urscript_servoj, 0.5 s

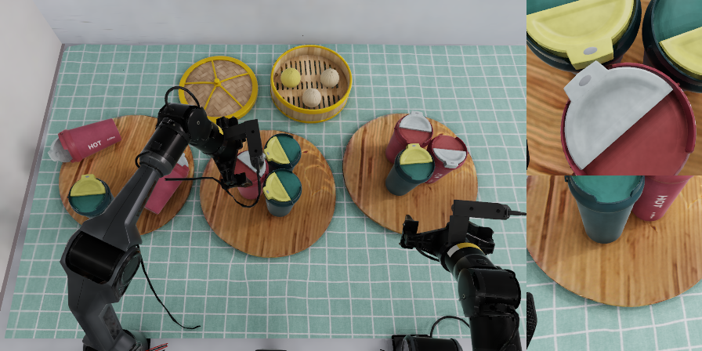R joints -5 46 -41 -1 49 1, 229 -316 222, 67 -10 -74, -9 -99 5, 99. L joints -25 111 -102 -21 72 62, 379 62 174, 9 -42 -90, -99 -17 -2, 99. Camera 6 1 969, 39 2 -92, 2 -100 -1
servoj([-0.0853, 0.8006, -0.7166, -0.0167, 0.8548, 0.0208]) # right
rq_move(2) # right
servoj([-0.4322, 1.9341, -1.7862, -0.3667, 1.2617, 1.0756]) # left
rq_move(1) # left

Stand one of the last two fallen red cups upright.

rq_move(1) # right
servoj([-0.3307, 1.8668, -1.7398, -0.2298, 1.2914, 0.8627]) # left
rq_move(0) # left
